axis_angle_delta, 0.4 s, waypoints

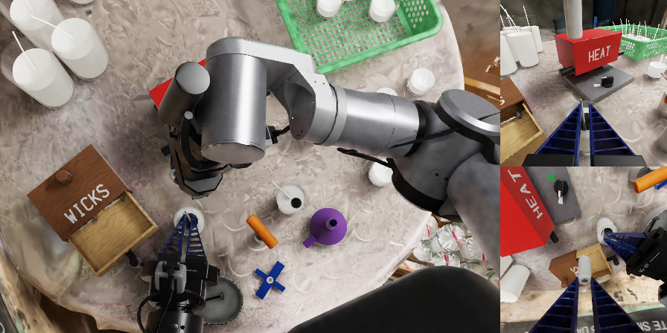R 376 61 197, 5 27 -96, -99 16 -1, 18. L 322 81 74, 86 -47 -18, -48 -88 0, 12. Camera 184 30 1044, 18 -8 -98, -41 -91 0

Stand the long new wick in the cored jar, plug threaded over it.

right position: -3.0 0.9 -2.3; rotation: -0.29 -0.95 -0.12 0.3; gripper: 0.0
left position: -1.6 1.0 0.6; rotation: -0.71 0.46 0.53 0.3; gripper: 1.3
